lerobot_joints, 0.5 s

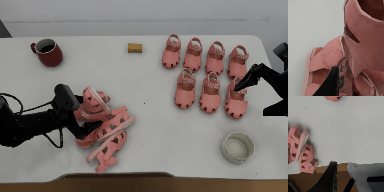R joints -14 95 -45 37 53 -11, 270 -256 225, 10 47 -88, -45 -77 -46, 95. L joints 8 135 -30 55 -61 14, 310 178 101, 47 -67 -58, -83 -55 -4, 91. Camera -8 24 712, 52 -1 -86, -3 -100 0
{"right_j1.pos": -14.2, "right_j2.pos": 94.6, "right_j3.pos": -44.5, "right_j4.pos": 37.5, "right_j5.pos": 52.8, "right_j6.pos": -10.9, "right_grip.pos": 96, "left_j1.pos": 7.6, "left_j2.pos": 134.8, "left_j3.pos": -29.6, "left_j4.pos": 55.4, "left_j5.pos": -60.5, "left_j6.pos": 13.7, "left_grip.pos": 91}

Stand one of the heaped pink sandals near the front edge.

{"right_j1.pos": -14.2, "right_j2.pos": 94.6, "right_j3.pos": -44.5, "right_j4.pos": 37.5, "right_j5.pos": 52.8, "right_j6.pos": -10.9, "right_grip.pos": 97, "left_j1.pos": 4.8, "left_j2.pos": 135.9, "left_j3.pos": -31.1, "left_j4.pos": 51.7, "left_j5.pos": -60.7, "left_j6.pos": 14.1, "left_grip.pos": 34}
